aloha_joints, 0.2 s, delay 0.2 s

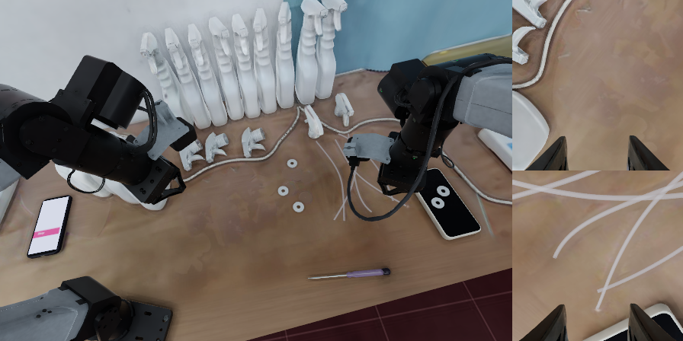R joints 23 109 84 -65 0 -56, 326 -174 75, 0 -1 -100, 98 -20 0, 40. L joints -17 67 60 -64 5 12, 231 225 160, 28 -17 -94, -50 -86 1, 40. Camera 42 -1 552, 50 17 -85, 18 -98 -9
[-0.293, 1.176, 1.040, -1.111, 0.082, 0.216, 0.41, 0.400, 1.904, 1.470, -1.140, 0.008, -0.976, 0.41]

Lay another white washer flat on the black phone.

[-0.293, 1.176, 1.040, -1.111, 0.082, 0.216, 0.40, 0.730, 2.050, 1.692, -1.207, 0.006, -0.702, 0.40]
